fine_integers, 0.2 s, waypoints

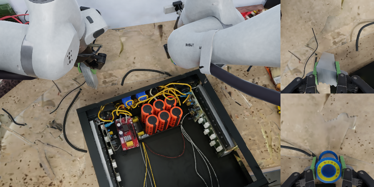R 708 -202 68, 20 3 -98, 17 -99 0, 49. L 670 101 131, 19 -7 -98, -35 -94 0, 35. Camera 204 30 771, 48 -9 -87, -19 -98 0
70832,-20221,6841,-30966,-2626,-3154,4866,67015,10095,13111,30444,-5484,3137,3525

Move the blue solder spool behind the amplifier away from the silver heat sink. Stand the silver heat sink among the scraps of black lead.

70881,-20521,6780,-30976,-2625,-3126,901,67128,10362,13186,30448,-5476,3152,0
